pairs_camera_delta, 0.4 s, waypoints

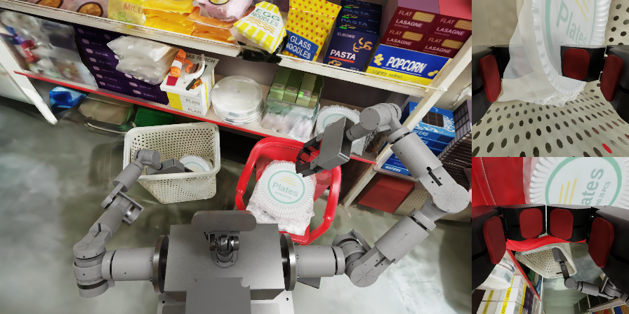R 263 33 1203, -42 36 83, -32 80 -51, 1. L -300 150 1720, 35 34 87, 93 -28 -26, 2. Camera 1616, 2 -54 -84

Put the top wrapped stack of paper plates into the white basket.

R: position x=-5 y=+2 z=+3 rotation rx=+0.5 ry=+0.2 rz=-0.6 grip=-1 | L: position x=+0 y=+1 z=+0 rotation rx=-0.2 ry=-0.3 rz=-0.1 grip=+40
